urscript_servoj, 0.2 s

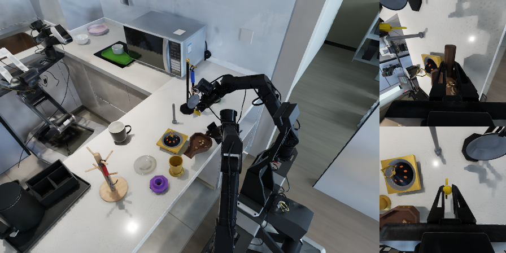R joints 25 124 -111 41 -12 22, 461 -147 167, 57 4 -82, 0 -100 -5, 15. L joints -60 133 -103 21 30 49, 343 -83 106, 68 -19 -71, -72 5 -70, 18. Camera -49 611 996, 41 -55 -73, -80 -60 1
servoj([0.4394, 2.1636, -1.9382, 0.7232, -0.2174, 0.3917]) # right
rq_move(218) # right
servoj([-1.0431, 2.3168, -1.7901, 0.3657, 0.5190, 0.8595]) # left
rq_move(210) # left

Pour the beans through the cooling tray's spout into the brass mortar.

servoj([0.4432, 2.1637, -1.9329, 0.7182, -0.2172, 0.3909]) # right
rq_move(255) # right
servoj([-0.9996, 2.2829, -1.7504, 0.3413, 0.4942, 0.9093]) # left
rq_move(255) # left
